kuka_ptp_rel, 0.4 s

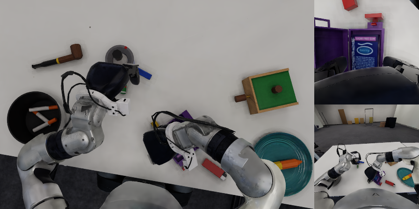R joints -88 -26 117 5 -36 -44 -19, 205 -29 41, 10 -37 -92, -73 60 -32, 58, tips -22 45 120, -24 118 120, -53 46 56. L joints -29 43 -36 -29 34 63 -46, 310 104 131, -10 -39 -91, 98 -21 -1, 43, tips 10 59 125, 15 118 123, 51 52 62. Camera 234 20 751, 10 2 -99, 22 -98 0

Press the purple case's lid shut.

R: PTP_REL {A1 -9.62, A2 -7.67, A3 -2.50, A4 -8.32, A5 11.57, A6 -0.10, A7 5.26}
R: GRIP(65.7)
R: SET_index({index_x -0.3, index_y 1.4, index_z 0.0})
L: GRIP(39.5)
